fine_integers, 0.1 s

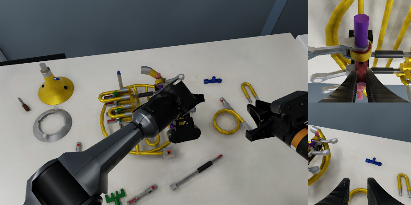R 286 -273 201, 88 24 -41, 27 -96 0, 21. L 373 -70 131, 51 2 -86, -5 100 0, 11. Camera -5 37 736, 54 -9 -83, -17 -99 0
28597,-27258,20143,-24969,-3412,-16243,2077,37275,-6963,13119,-635,26047,153,1098

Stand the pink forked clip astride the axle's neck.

28597,-27249,20146,-24959,-3414,-16270,2102,37202,-6973,12455,-618,26088,219,0
